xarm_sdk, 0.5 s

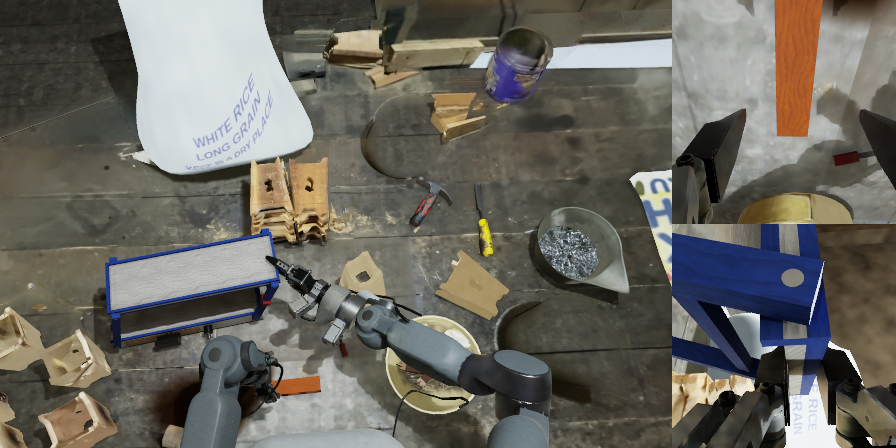R 558 116 277, 59 81 0, 0 0 100, 16. L 309 112 121, 2 -26 -97, 100 6 0, 69. Camera 68 -4 1494, 43 -3 -90, -5 -100 1
right.set_servo_cartesian([558.2, 115.8, 276.9, 89.9, 0.1, 143.6])
right.set_gripper_position(135)
left.set_servo_cartesian([308.7, 112.4, 120.6, 180.0, 14.9, 93.6])
left.set_gripper_position(577)

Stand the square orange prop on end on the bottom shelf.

right.set_servo_cartesian([556.0, 120.4, 278.7, 89.8, -0.1, 144.0])
right.set_gripper_position(21)
left.set_servo_cartesian([308.2, 97.1, 58.8, 179.9, 14.9, 93.3])
left.set_gripper_position(570)
